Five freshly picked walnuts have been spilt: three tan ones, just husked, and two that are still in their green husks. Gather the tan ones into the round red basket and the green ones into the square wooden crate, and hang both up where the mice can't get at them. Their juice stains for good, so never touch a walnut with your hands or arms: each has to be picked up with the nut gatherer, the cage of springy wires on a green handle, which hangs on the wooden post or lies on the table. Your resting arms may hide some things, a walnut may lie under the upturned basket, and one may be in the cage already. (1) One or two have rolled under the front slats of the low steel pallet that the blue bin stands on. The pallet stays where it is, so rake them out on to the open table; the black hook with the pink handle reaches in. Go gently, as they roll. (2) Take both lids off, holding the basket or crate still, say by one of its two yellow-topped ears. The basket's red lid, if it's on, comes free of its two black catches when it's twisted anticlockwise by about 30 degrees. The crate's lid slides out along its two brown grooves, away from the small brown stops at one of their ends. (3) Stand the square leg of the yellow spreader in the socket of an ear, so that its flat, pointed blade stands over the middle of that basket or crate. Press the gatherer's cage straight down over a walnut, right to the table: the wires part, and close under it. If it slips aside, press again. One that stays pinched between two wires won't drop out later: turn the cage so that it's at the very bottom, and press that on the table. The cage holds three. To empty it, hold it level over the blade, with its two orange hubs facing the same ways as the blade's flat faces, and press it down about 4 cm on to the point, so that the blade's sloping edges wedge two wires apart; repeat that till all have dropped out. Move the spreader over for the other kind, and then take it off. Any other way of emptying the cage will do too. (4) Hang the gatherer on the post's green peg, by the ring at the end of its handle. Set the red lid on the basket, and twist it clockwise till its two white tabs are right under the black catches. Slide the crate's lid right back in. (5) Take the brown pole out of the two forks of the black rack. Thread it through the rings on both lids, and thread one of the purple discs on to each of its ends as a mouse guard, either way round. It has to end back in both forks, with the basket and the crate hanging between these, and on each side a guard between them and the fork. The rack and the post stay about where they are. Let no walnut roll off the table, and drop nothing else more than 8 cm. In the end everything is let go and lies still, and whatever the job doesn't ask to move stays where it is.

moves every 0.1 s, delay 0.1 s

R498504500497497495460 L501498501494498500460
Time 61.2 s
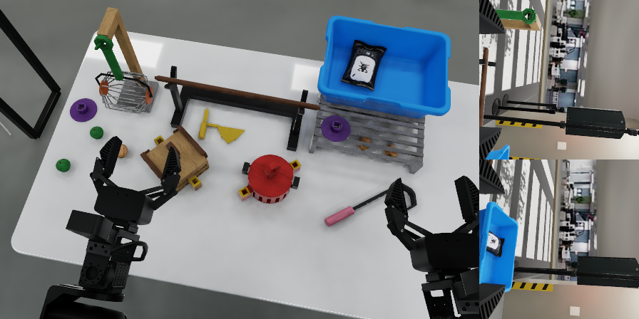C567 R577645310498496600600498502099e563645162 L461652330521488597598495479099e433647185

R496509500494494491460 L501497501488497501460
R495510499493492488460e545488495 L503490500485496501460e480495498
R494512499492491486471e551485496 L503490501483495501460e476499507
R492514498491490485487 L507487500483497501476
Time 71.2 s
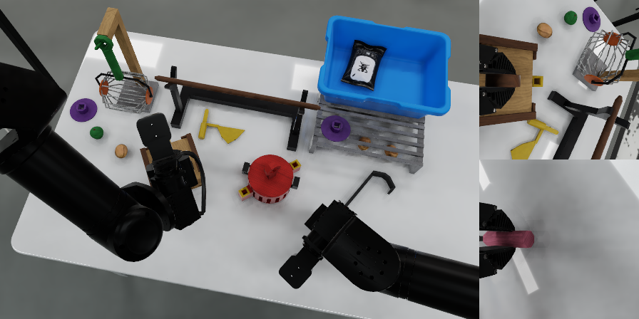C567 R553720301521594526422500562020e605624244 L463693333483576563596499527014e423586297

R488501489500480500490 L496497483499519501490e479487494
R488501488499481500490 L496498483499518501490
R489501491500481500490 L497498483500518501490
R490501493500481500490 L496497483500519501490
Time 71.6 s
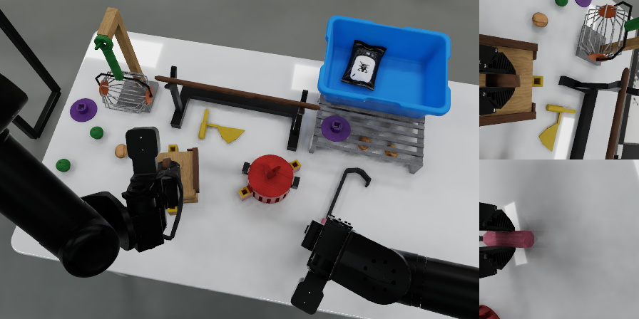C567 R547720297512594531407499537020e608621244 L463691327501576565600499499014e415580294

R496501510500485499490 L495498483499519501490e470489486
R502500528501490499490e496495510 L495498484499518501490e464490482
R507499538501496500490e493497511 L495498486500517501490
R508499538 L498497486500517501490
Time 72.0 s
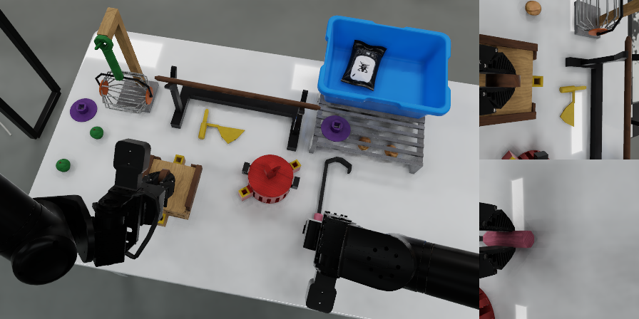C567 R547721304507594532402500522020e607618247 L463690320519576562596499471014e405575288

R505498526 L497499491500510501490e466499477
R506498525 L497499495500510500490e465501474
R506500530 L501498495500516500490
R506498526 L497499498500510500490
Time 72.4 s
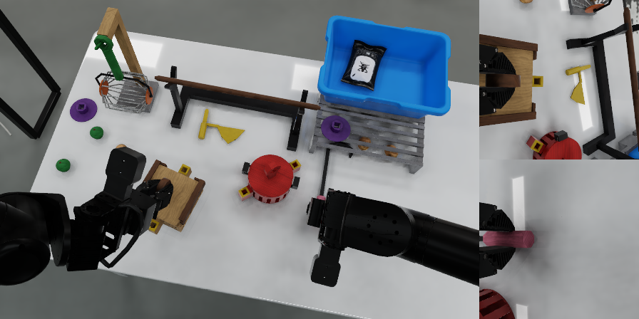C567 R550721316507594532402499522020e604617251 L463690315532577556587499451014e393574279

R506498525 L497500499501510500490e477503477
R506500529 L500501497500516500490e474505472
R505498525 L498500501500510501490
R514498512 L499499505502510501490
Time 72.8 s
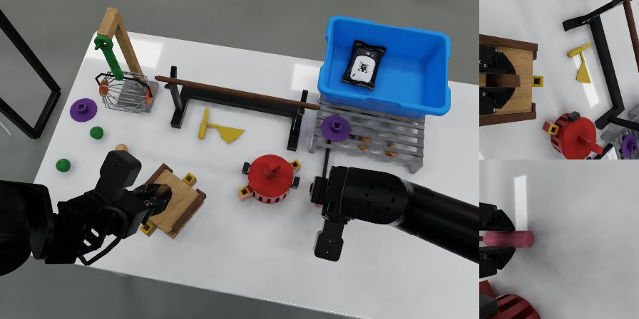C567 R552720326507594533403500523020e602615255 L463690314540577550578499438014e385575271

R521500503 L502502501501516500490e491502488
R530500500 L498505503500518501490e491504488
R529500496 L499504506500518501490
R521500490 L500503508501518500490
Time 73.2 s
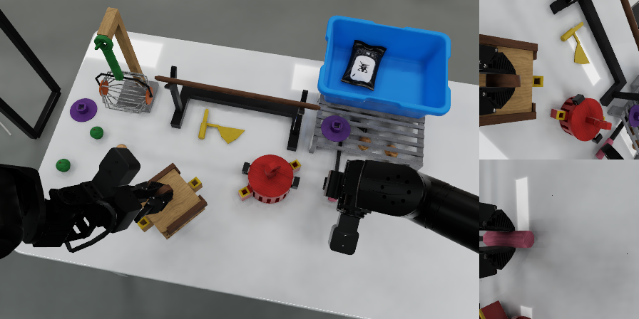C567 R562721325507594533403499523020e605614253 L464691313552577538559499420014e383576268

R513500488e511502486 L500505506501518500490e499506499
R503500487e508504488 L500506505500518501490e497511498
R498501485 L500505506500517501490
R494500485 L500504507501517500490
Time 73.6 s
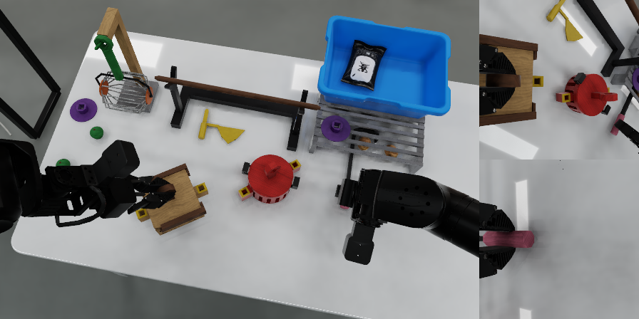C567 R565720320507594533403500522020e609614248 L465692314561576522535499406014e384577269

R494500484 L500506504500518500490e506509509
R490501483 L500507504500518501490e506512508
R488502482 L501505506500518501490
R486502481 L502505505500518500490
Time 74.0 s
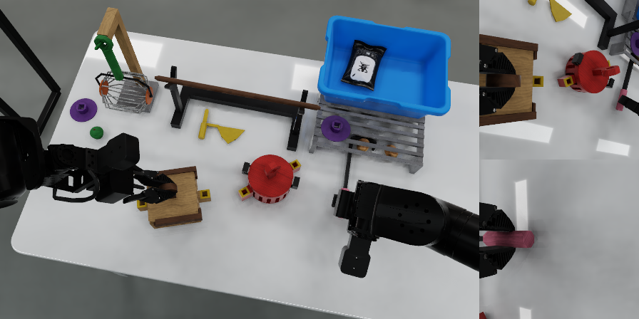C567 R562720314507594533403499523020e611615245 L466694315564576504507499400014e387580274

R486501482 L501506506500518500490
R485501482 L499507504500518501490
R485501482 L500506505501518501490
R485501481 L500509504500513500490e513514511
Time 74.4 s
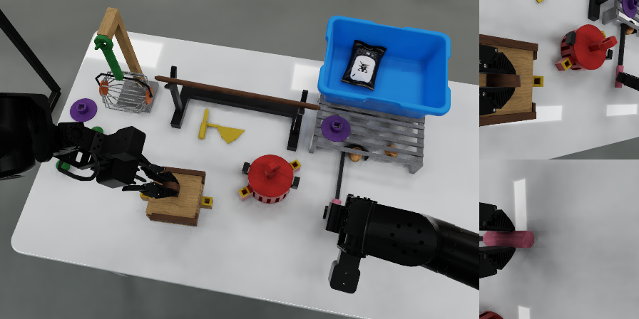C567 R556720307507594533403500523020e611617243 L467696316563576487480500402014e394583281

R486501482 L500513504500508500490e510516508
R486501482 L500516502
R486501482 L501516501
R485501481 L499511500
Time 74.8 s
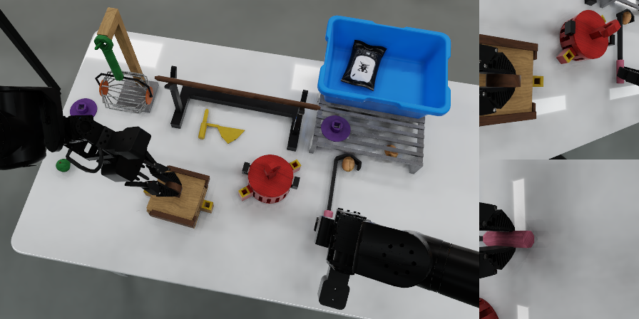C567 R551720301507594533403500523020e611619242 L467701317562576482473500404014e398587284

R485501481 L499504500
R484501482e496512493 L499503500
R483501482e495512493 L499503500
R485501485 L499503500
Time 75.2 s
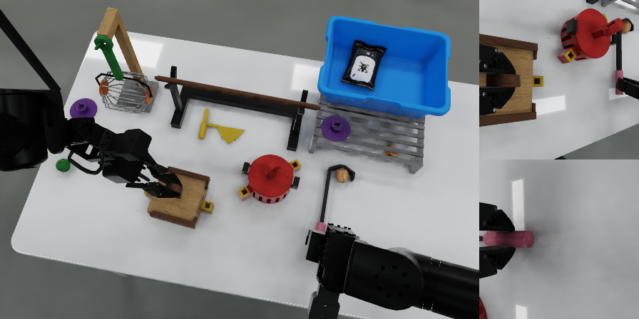C567 R546721293508594533403500523020e610622240 L467702317562576482473500404014e399589285

R487500488 L499503500
R491501490 L499503500
R491501491 L499503500
R492500491 L499503500
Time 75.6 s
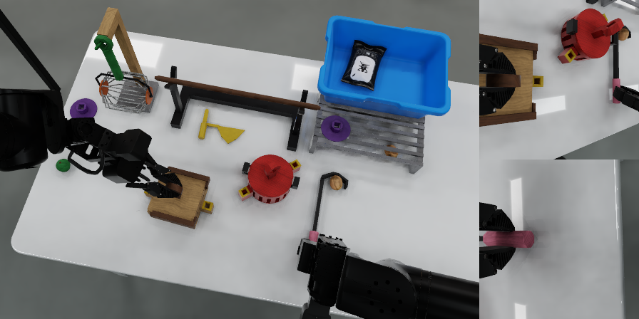C567 R542721290507594533403500523020e609624239 L467702317562576482473500404014e399589285

R491500491 L499503500
R492501491 L499503500
R492501492 L499503500
R492501491 L499503500
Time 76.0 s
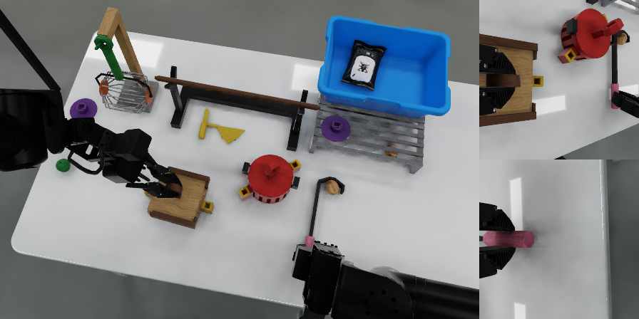C567 R540721287507594533403500523020e608625238 L467702317563576482473500404014e399589285

R491500491 L499503500
R494500494 L499503500
R497500498 L499503500
R499492500 L499503500
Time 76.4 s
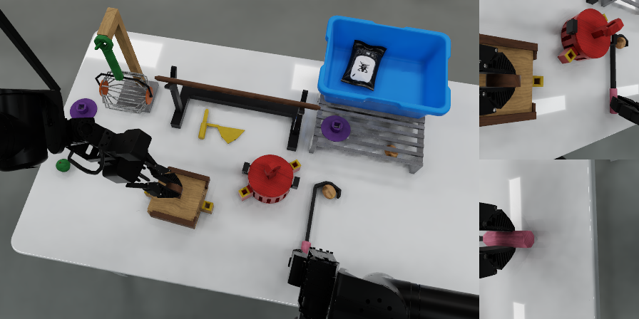C567 R538720285507594533403500523020e608626238 L467702317563576482473500404014e399589285

R499486501 L499503500
R499484503 L499503500
R500487503 L499503500
R500490502 L499503500
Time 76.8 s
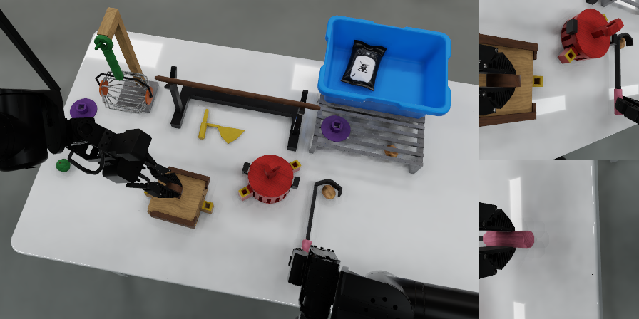C567 R538715285507594533403499522020e609625238 L467702317563576482473500404014e399589285

R500491502 L499503500
R500492502 L499503500
R500492502 L499503500
R500492502 L499503500
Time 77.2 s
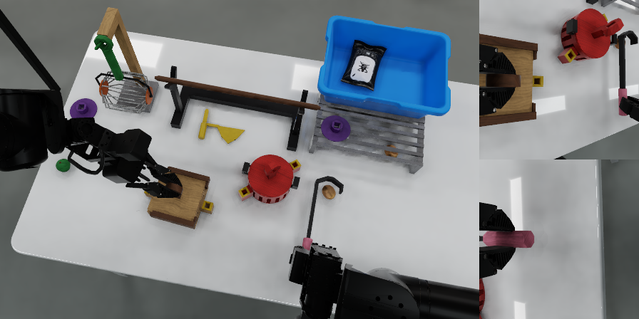C567 R538712285507594533403500522020e610623238 L467702317563576482473500404014e399589285

R500493502 L499503500
R501496501 L499503500
L499503500
L499503500
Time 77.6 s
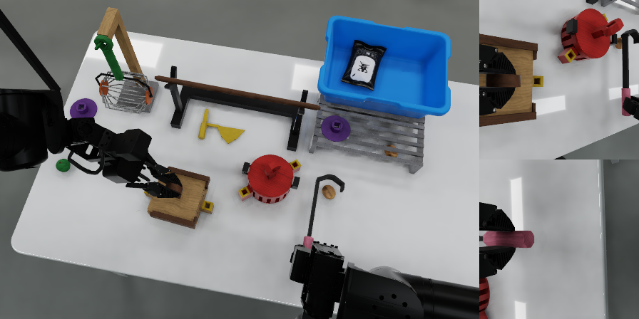C567 R538711285507594533403499522020e611622238 L467702317563576482473500404014e399589285

L499503500
L499503500
L499503500
L499503500
L499503500
R514500503 L499503500
R529500506 L499503500
R529500507 L499503500
R527503507 L499503500
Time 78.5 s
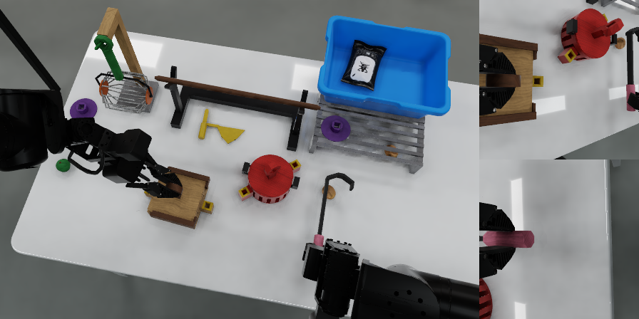C567 R546711287507594533403500522020e615619235 L467702317563576482473500404014e399589285

R530508506 L499503500
R537510507 L499503500
R530517509 L499503500
R525524512 L499503500
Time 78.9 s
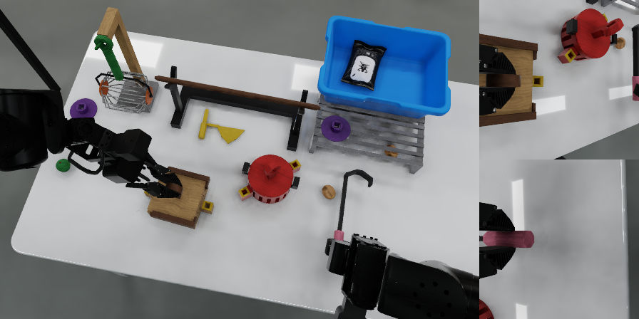C567 R558715290506594533402499522020e619615232 L467702317563576482473500404014e399589285

R519521510 L499503500
R513511519 L499503500
R509505530 L499503500
R505500525e494504508 L499503500
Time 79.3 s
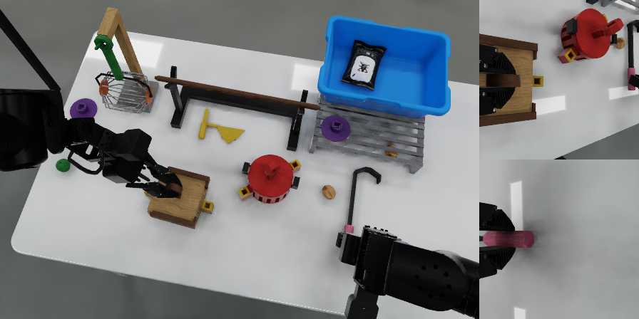C567 R564721298507594532402499522020e618615233 L467702317563576482473500404014e399589285

R506499525e494505507 L499503500
R506502528 L499503500
R505500524 L499503500
R506499524 L499503500
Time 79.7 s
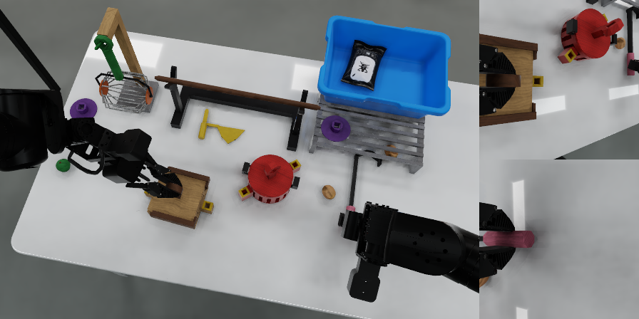C567 R567720308507594533403500522020e615616238 L467702317563576482473500404014e399589285

R506501529 L499503500
R505499525 L499503500
R509499522 L499503500
R511501524 L499503500
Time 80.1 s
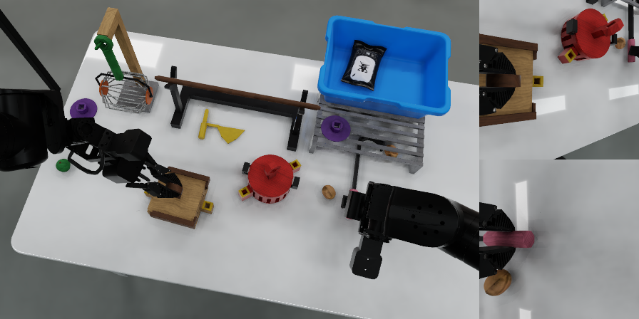C567 R569721316507594532402499522020e613615242 L467702317563576482473500404014e399589285

R520499517 L499503500
R526498503 L499503500
R529500493 L499503500
R528501492 L499503500
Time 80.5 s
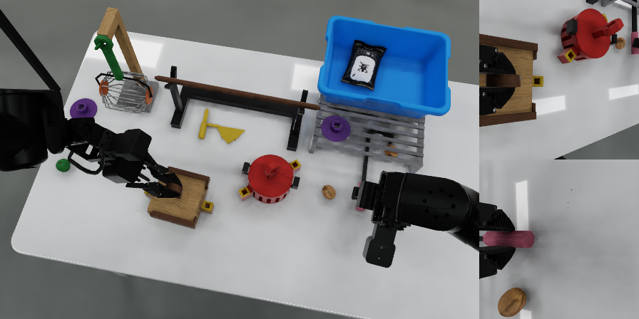C567 R578720320507594533403499523020e614613242 L467702317563576482473500404014e399589285

R516501489 L499503500
R507501487 L499503500
R498501486 L499503500
R498502484 L499503500
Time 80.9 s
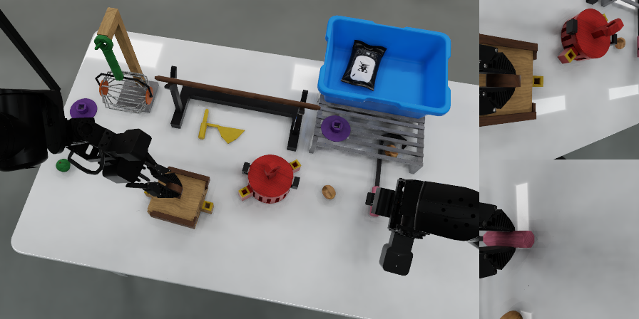C567 R583720316507594533403500523020e617612238 L467702317563576482473500404014e399589285

R494502483 L499503500
R492502482 L499503500
R488502482 L499503500
R487501482e502507489 L499503500
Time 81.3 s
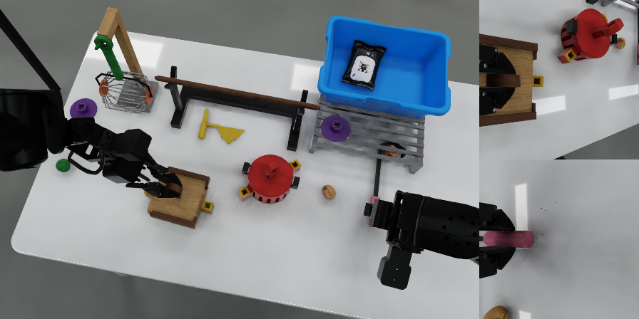C567 R580720309507594533403500523020e619612234 L467702317563576482473500404014e399589285

R485501482e501508489 L499503500
R484501483 L499503500
R484501483 L499503500
R485501483 L499503500
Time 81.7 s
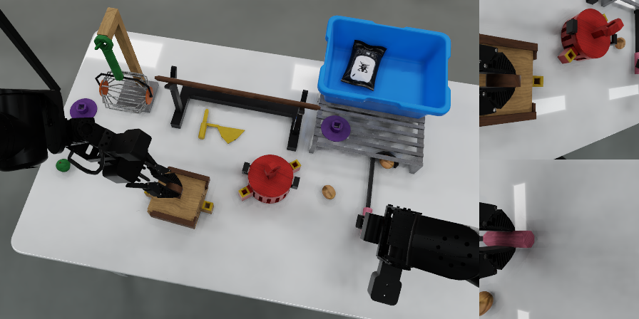C567 R574720303507594533403500523020e619614231 L467702317563576482473500404014e399589285

R485502482 L499503500
R485502482 L499503500
R485502481 L499503500
R485502481 L499503500
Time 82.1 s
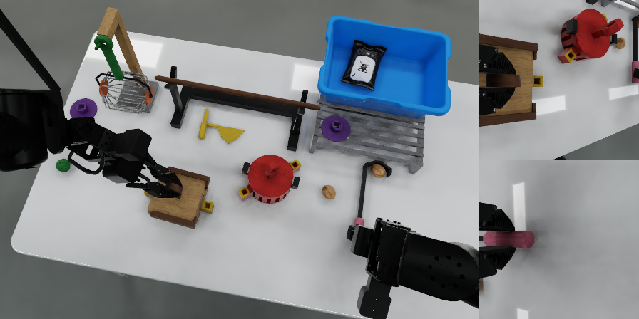C567 R568720296507594533403500523020e620616229 L467702317563576482473500404014e399589285

R488502484 L499503500
R490501487 L499503500
R493501490 L499503500
R493502491 L499503500
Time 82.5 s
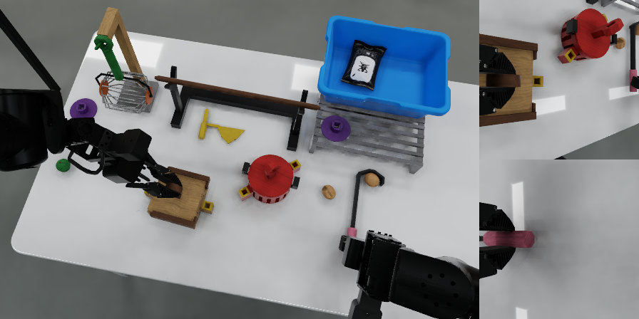C567 R564720291507594533403499522020e620617227 L467702317563576482473500404014e399589285

R494502491 L499503500
R493501491 L499503500
R492501491 L499503500
R492501491 L499503500
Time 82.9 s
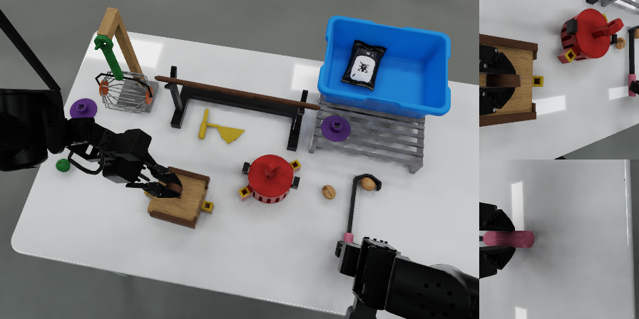C567 R562720288507594533403500523020e619618227 L467702317563576482473500404014e399589285

R495502494 L499503500
R497502497 L499503500
R498491500 L499503500
R499482501 L499503500
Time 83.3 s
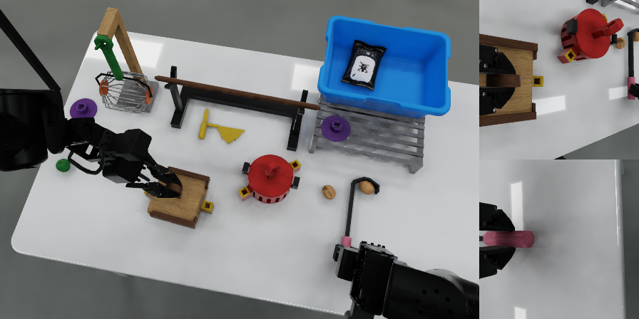C567 R561719287507594532403500522020e620617226 L467702317563576482473500404014e399589285

R500475504 L499503500
R500474504 L499503500
R499484503 L499503500
R499495502 L499503500
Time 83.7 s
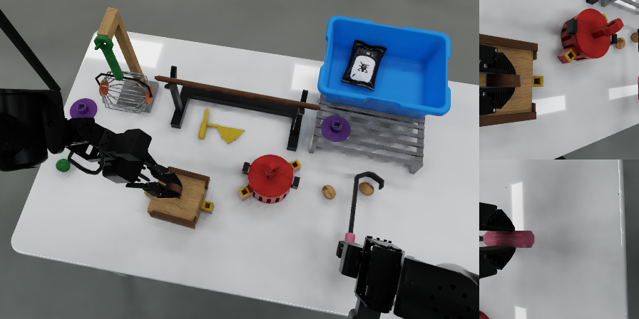C567 R561710288507594533403500522020e622614225 L467702317563576482473500404014e399589285

L499503500
L499503500
L499503500
L499503500
L499503500
L499503500
R510500490500506499490 L499503500
R520500481500512500490 L499503500
R525502474500514500490 L499503500
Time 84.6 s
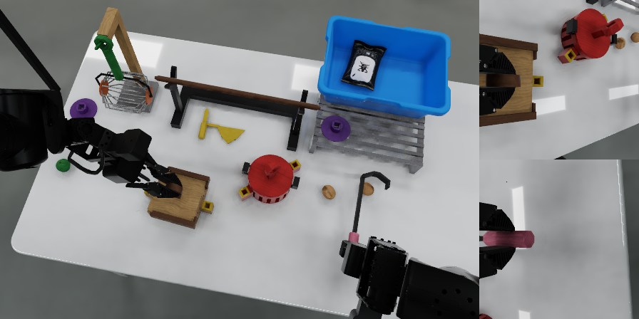C567 R565710285510594532405500531020e623613222 L467702317563576482473500404014e399589285

R526502474500514500490 L499503500
R519502479499511500490 L499503500
R518508481499510500490 L499503500
R519514480500512500490 L499503500
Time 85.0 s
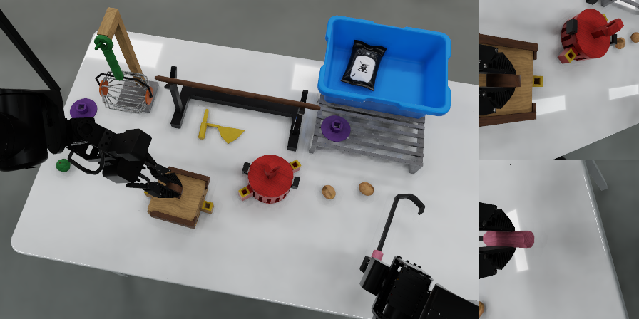C567 R574711277516594530412500547020e626611215 L467702317563576482473500404014e399589285

R515520483500508500490 L499503500
R507523490499503500490 L499503500
R503520496 L499503500
R500516499 L499503500
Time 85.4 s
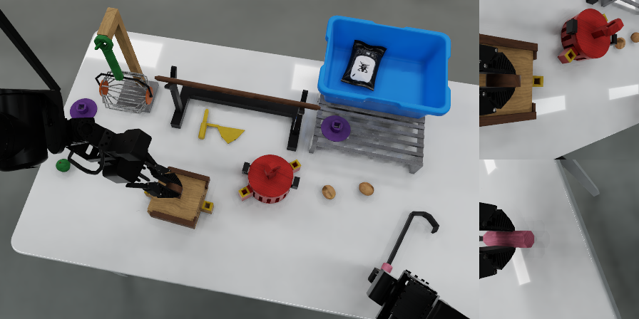C567 R579719272519594528416500554020e625612212 L467702317563576482473500404014e399589285

R500509500500500500524 L499503500
R500504499500500500524 L499503500
R499501500501500500520 L499503500
R499501500501500500508 L499503500
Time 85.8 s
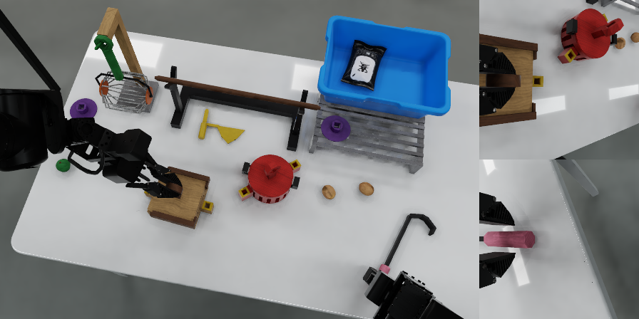C567 R579721272519594529416500554041e625614213 L467702317563576482473500404014e399589285

R498501499 L499503500
R498501499 L499503500
L499503500
L499503500
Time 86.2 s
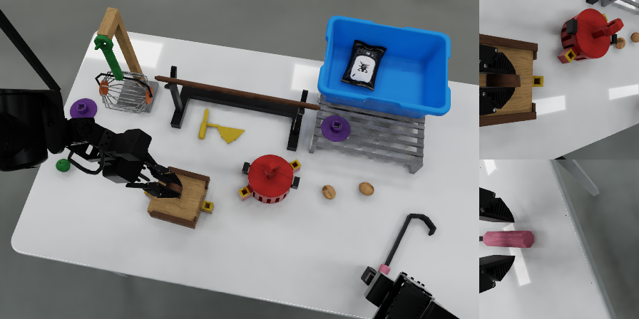C567 R579722272519594529416500554042e625613212 L467702317563576482473500404014e399589285

R497484496 L499503500
R494469491 L499503500
R494456493 L499503500
R494450495 L499503500
R496469499 L499503500
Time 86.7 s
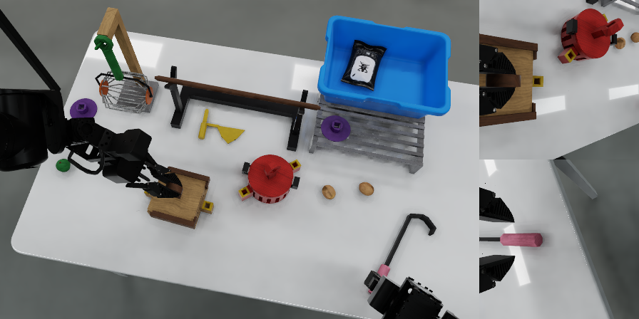C567 R577706268519594528416501555042e627608209 L467702317563576482473500404014e399589285

R498490502 L499503500
L499503500
R502499501 L499503500
R502499501 L499503500
R501499501 L499503500
L499503500
L499503500
L499503500
R490500506498504504500 L499503500
R479500511497509508500 L499503500
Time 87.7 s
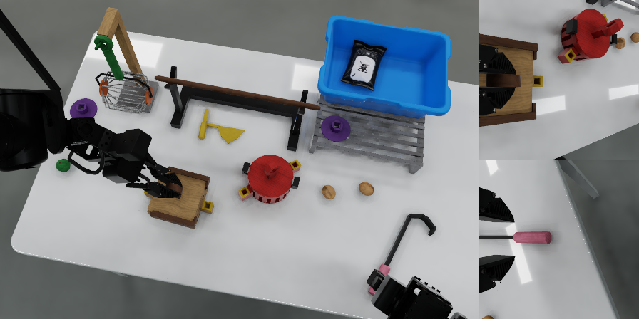C567 R575704268517595526417500556042e627607210 L467702317563576482473500404014e399589285

R470499518498511510500 L499503500
R468500517497511511500 L499503500
R478499513498507507500 L499503500
R479499513498508507500 L499503500
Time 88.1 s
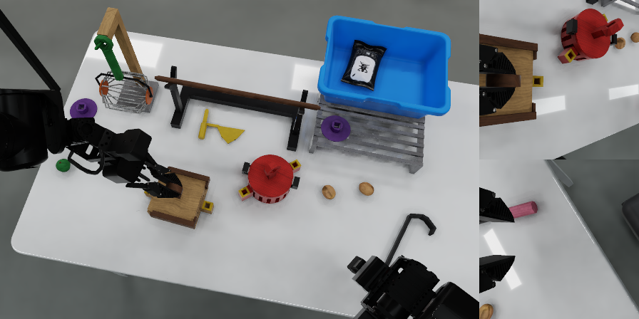C567 R564704274508597521427491568042e624613216 L467702317563576482473500404014e399589285

R471501514496511510500 L499503500
R478500513498507507500 L499503500
R479500512498508507500 L499503500
R472501513497511510500 L499503500
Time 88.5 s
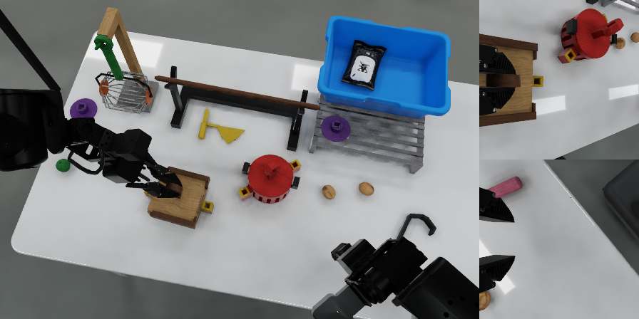C567 R555704279499599515438488578042e621618221 L467702317563576482473500404014e399589285

R477500512498507507500 L499503500
R479500511498508507500e488517506 L499503500
R471501514496511510500e484521507 L499503500
R478501510497508508500 L499503500
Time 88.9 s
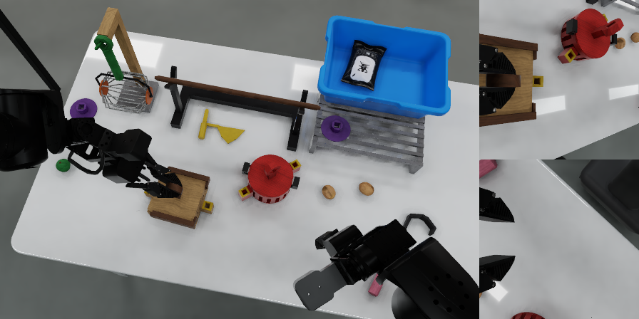C567 R543704284488599511451484586042e616623225 L467702317563576482473500404014e399589285

R479500512498508507500 L499503500
R472501513496511510500 L499503500
R477500511498507508500 L499503500
R480501511498508507500 L499503500
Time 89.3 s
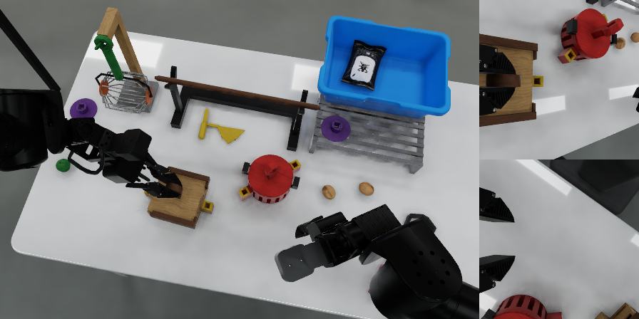C567 R534704289478597510463482591042e610629228 L467702317563576482473500404014e399589285

R471501513496511510500 L499503500
R477500510497508507500 L499503500
R480501511498508507500 L499503500
R472502514496511510500 L499503500
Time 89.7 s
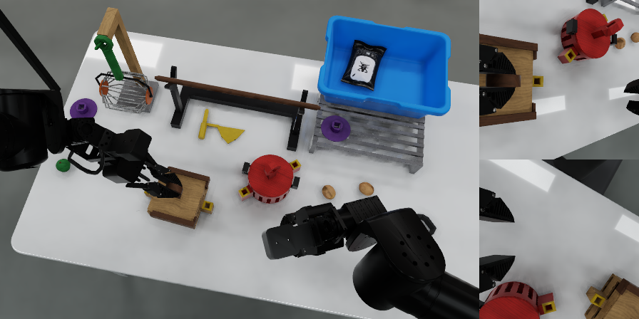C567 R525704293469594509478483596042e605634231 L467702317563576482473500404014e399589285

R478501510497508507500 L499503500
R479502511498508507500 L499503500
R472504514496511510500 L499503500
R478504509497508508500 L499503500
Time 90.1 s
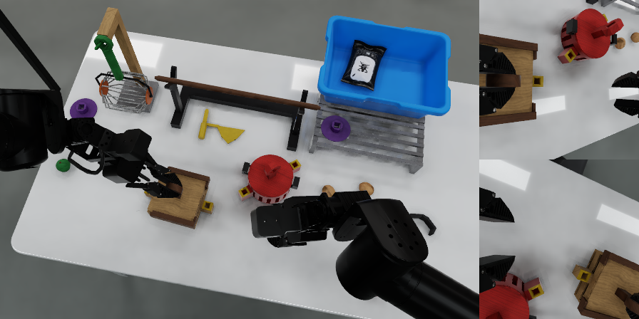C567 R514705298458590510493486599042e597640232 L467702317563576482473500404014e399589285

R480505510497508507500 L499503500
R473507513496511510500 L499503500
R478505510497508507500 L499503500
R482507508497508506500 L499503500
